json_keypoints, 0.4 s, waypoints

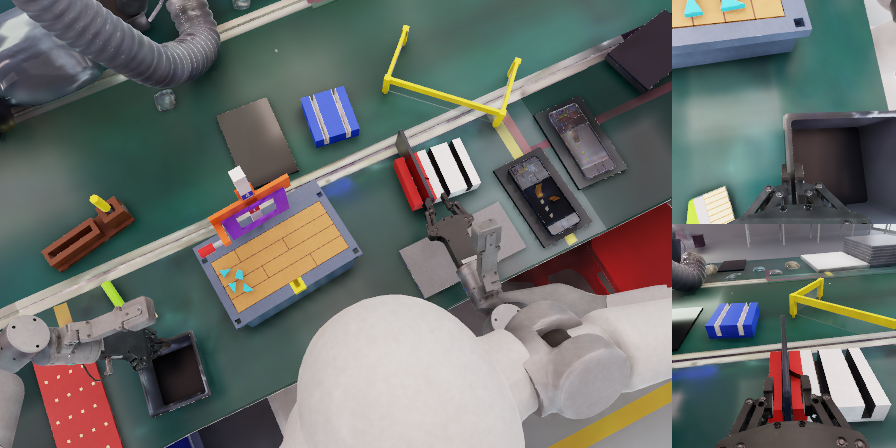R 300 -273 100, 99 -7 -16, -8 -100 -1, 25. L 283 306 62, -18 -54 -82, -98 7 17, 3. Camera 90 43 1037, 26 -12 -96, -42 -91 0
{"right": {"points": [182.0, -264.0, 118.4, 301.9, -250.5, 99.9, 298.5, -295.3, 99.7]}, "left": {"points": [304.6, 371.4, 160.2, 271.6, 306.9, 63.8, 294.1, 305.3, 59.9]}}

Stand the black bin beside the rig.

{"right": {"points": [182.0, -264.1, 118.3, 302.0, -250.2, 100.0, 298.5, -295.6, 99.7]}, "left": {"points": [331.0, 352.1, 195.2, 300.0, 287.6, 98.4, 319.6, 286.1, 95.1]}}
